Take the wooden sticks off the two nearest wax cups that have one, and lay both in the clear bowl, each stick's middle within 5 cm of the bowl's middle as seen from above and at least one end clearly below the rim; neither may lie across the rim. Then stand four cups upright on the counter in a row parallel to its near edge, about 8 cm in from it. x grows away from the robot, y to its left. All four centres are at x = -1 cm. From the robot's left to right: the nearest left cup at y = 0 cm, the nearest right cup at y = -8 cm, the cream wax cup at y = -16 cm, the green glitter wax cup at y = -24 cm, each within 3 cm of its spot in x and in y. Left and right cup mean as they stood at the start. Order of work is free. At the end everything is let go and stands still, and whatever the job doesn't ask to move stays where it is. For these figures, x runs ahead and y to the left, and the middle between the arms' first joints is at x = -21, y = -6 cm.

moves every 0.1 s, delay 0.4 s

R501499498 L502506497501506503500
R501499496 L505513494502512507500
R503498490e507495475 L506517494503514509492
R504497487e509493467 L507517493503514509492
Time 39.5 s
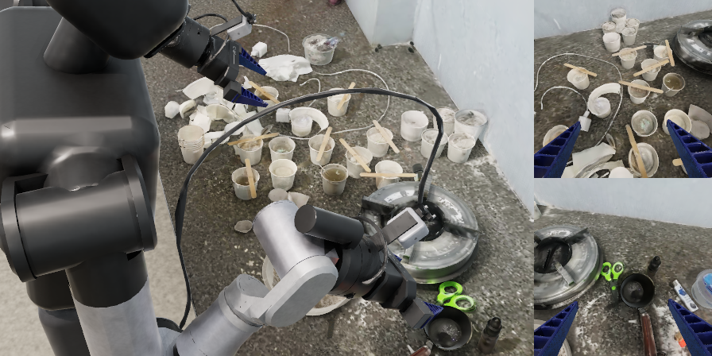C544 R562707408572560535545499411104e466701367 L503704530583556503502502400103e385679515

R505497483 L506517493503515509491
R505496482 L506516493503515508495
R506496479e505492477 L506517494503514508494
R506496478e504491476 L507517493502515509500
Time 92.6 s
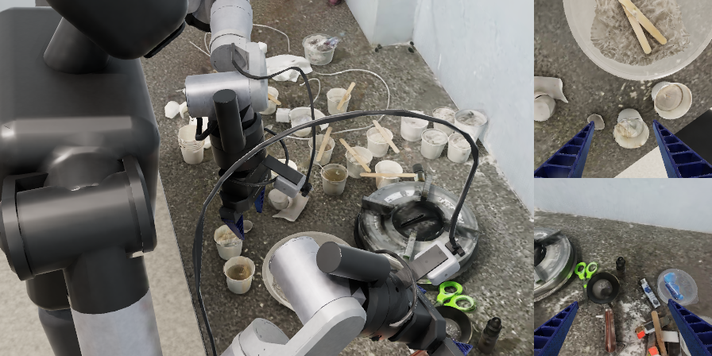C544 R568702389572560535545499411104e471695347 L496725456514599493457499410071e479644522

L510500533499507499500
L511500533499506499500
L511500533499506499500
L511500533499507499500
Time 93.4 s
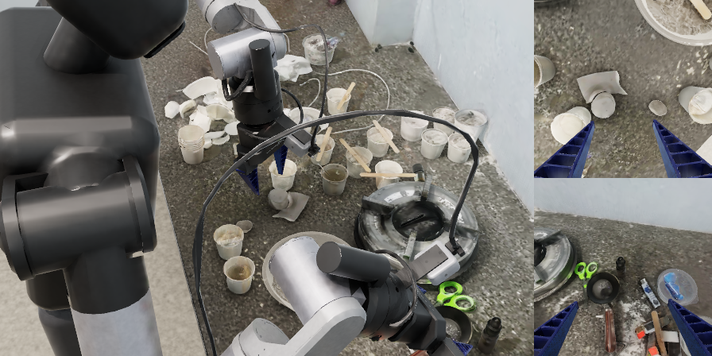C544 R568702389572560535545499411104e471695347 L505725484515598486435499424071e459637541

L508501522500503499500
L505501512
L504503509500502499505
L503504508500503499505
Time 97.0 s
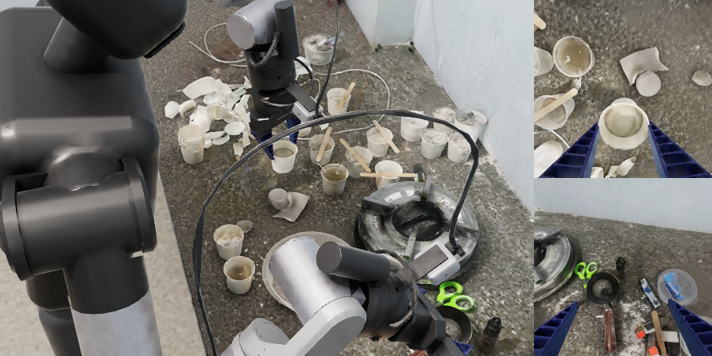C544 R568702389572560535545499411104e471695347 L511723501516597482425500434056e449634545

L496486472
L495489468
L494493466500502500490
L494495466
L494497465500502499490
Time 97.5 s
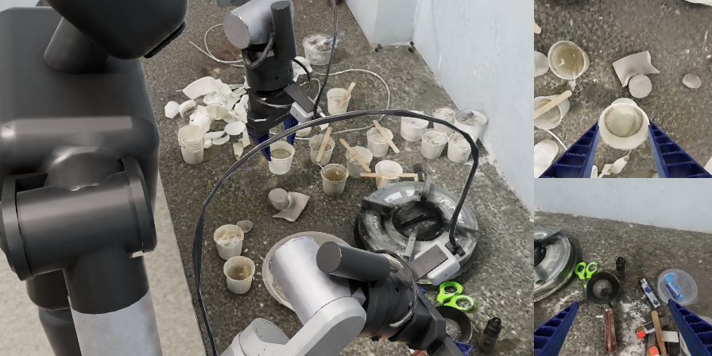C544 R568702389572560535545499411104e471695347 L509720495516597482426500433056e451633544

L493499466
L493499466e518514489
L493499466e520515487
L493499465499502500490
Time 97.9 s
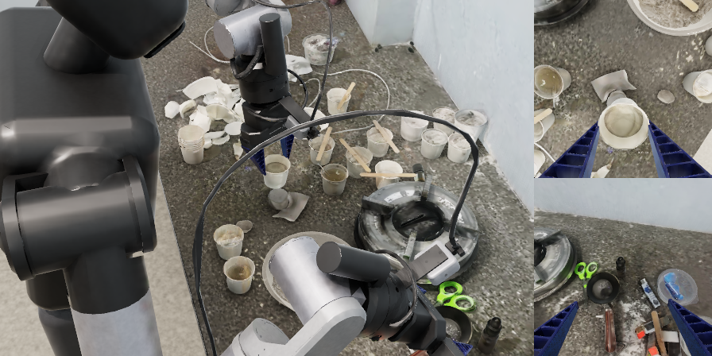C544 R568702389572560535545499411104e471695347 L507718483516597482425500434056e457634542

L493499466
L494499467
L493499467
L493499467
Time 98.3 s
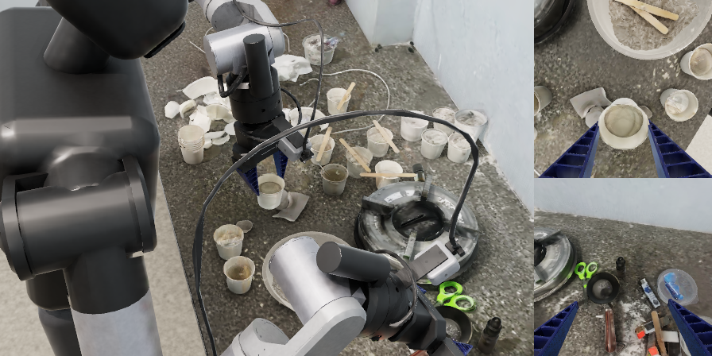C544 R568702389572560535545499411104e471695347 L503718468515597482424500435056e466639536

L493499466500502499490
L494500466e520514473
L493500467e519514471
L493499466
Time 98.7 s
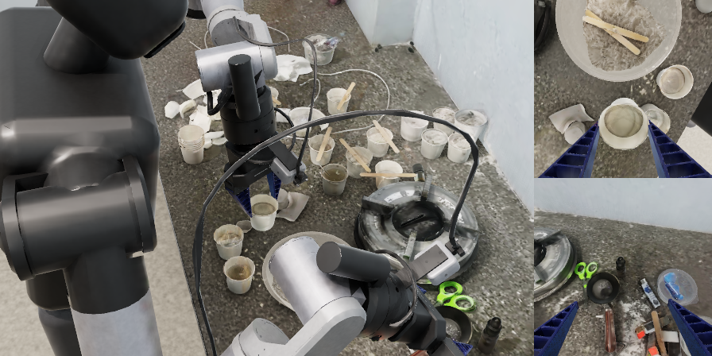C544 R568702389572560535545499411104e471695347 L501718456515597482424500435056e473643529

L494499467500501500490
L495499467
L495499467
L494500467500501499490
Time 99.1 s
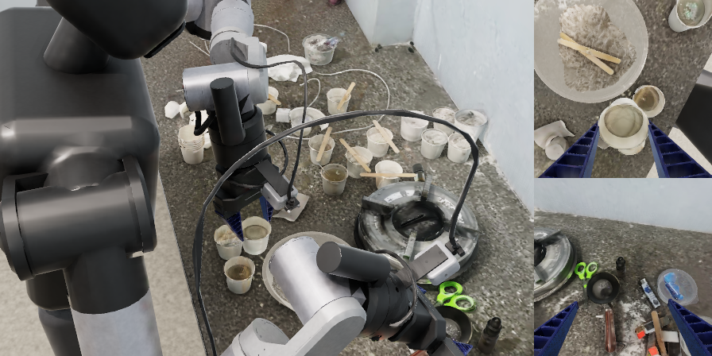C544 R568702389572560535545499411104e471695347 L497718441515597481423500436056e482647516

L494501468
L495508470
L496515472500501500490
L497522484
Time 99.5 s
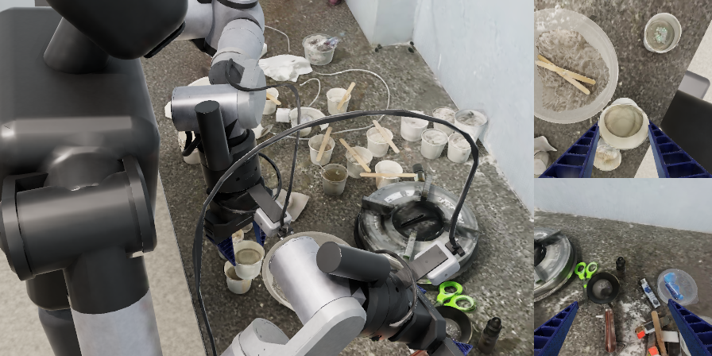C544 R568702389572560535545499411104e471695347 L494718427515597481423500437056e488650503

L499523494
L499522499
L498517498
L499514499
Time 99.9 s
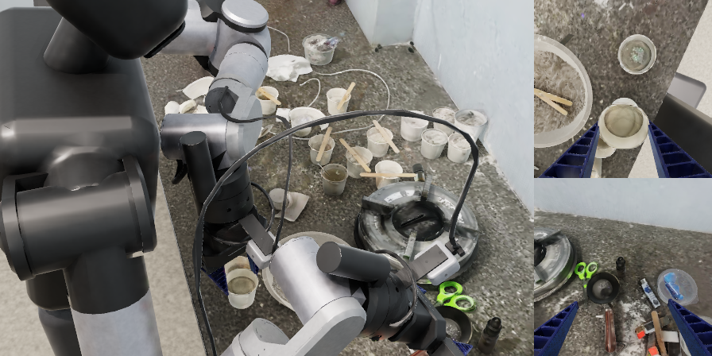C544 R568702389572560535545499411104e471695347 L492723416515597480422500438056e490653493

L499511499
L500509500
L500507499
L500506499
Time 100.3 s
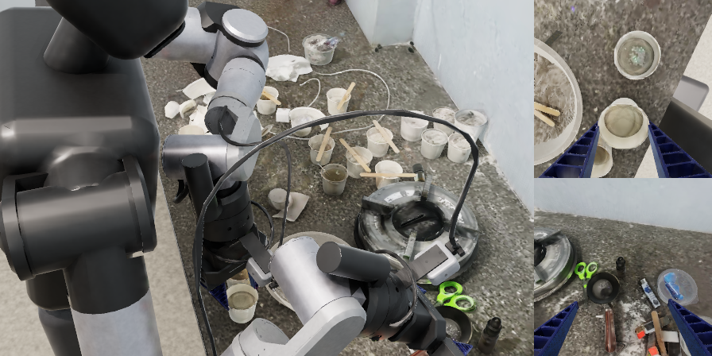C544 R568702389572560535545499411104e471695347 L492731416515597481422500438056e489656492

L499506499
L499506499
L499505499
L500503499
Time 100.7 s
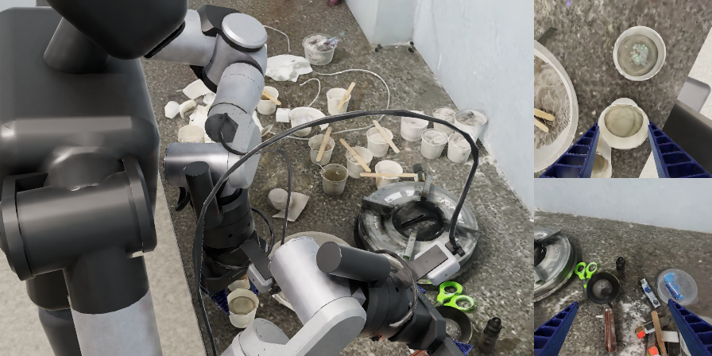C544 R568702389572560535545499411104e471695347 L492734416515597481422500437056e489658492

L500502499
L500501499500501500514
L499501499500501500511
L499500499500500500507
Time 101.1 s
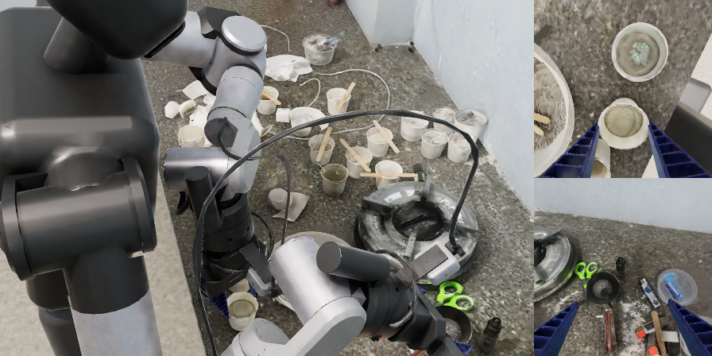C544 R568702389572560535545499411104e471695347 L492736416515597481422500437056e488659492

hold
hold
hold
hold
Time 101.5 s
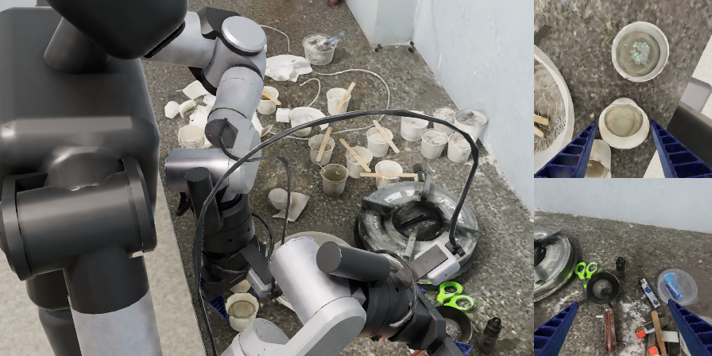C544 R568702389572560535545499411104e471695347 L492736416515597481422500438066e488659491

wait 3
L501492500
L501483500
L502475500
L503473502
L507474505
L511475509
L512479510
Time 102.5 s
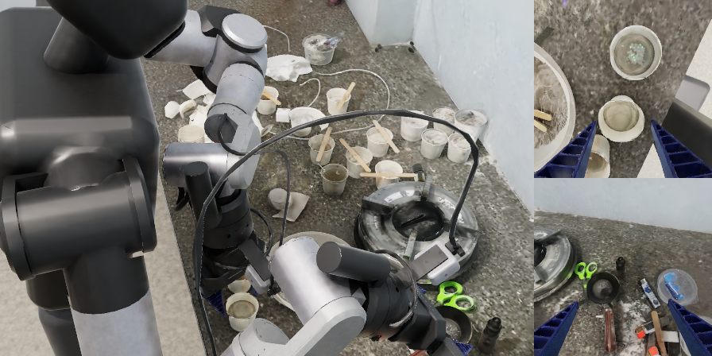C544 R568702389572560535545499411104e471695347 L491730416514597481422500438066e489657492

L512482509
L507490506
L504496502
hold
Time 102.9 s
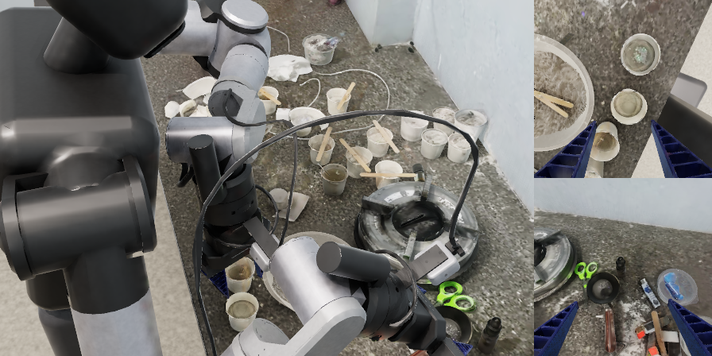C544 R568702389572560535545499411104e471695347 L494721419514597481422500438066e490652494

hold
hold
hold
hold
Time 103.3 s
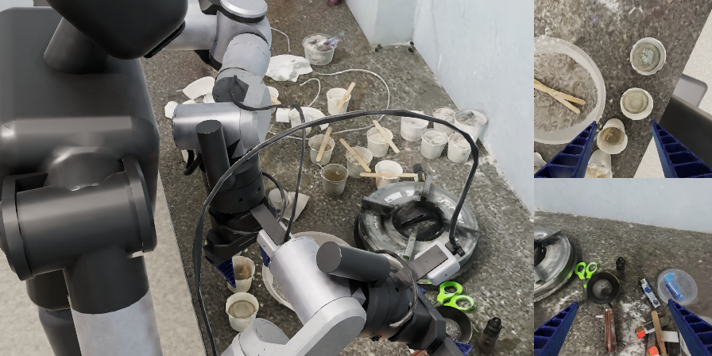C544 R568702389572560535545499411104e471695347 L496718420515597481422500438066e490650496

hold
hold
hold
hold
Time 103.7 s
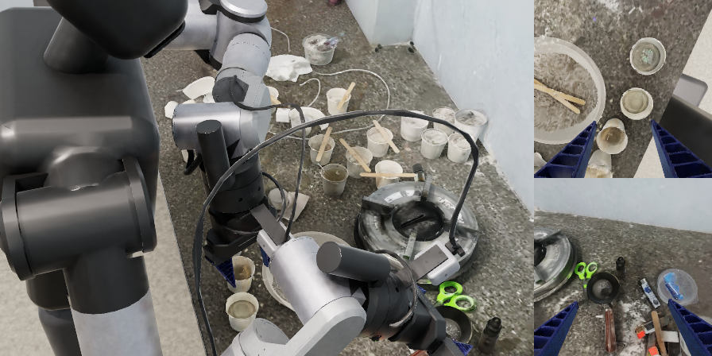C544 R568702389572560535545499411104e471695347 L496718420515597481422500438066e490650496

hold
hold
hold
hold
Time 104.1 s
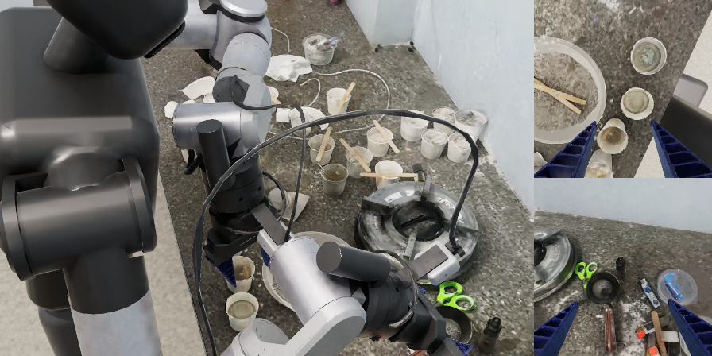C544 R568702389572560535545499411104e471695347 L496718420515597481422500438066e490649496

done
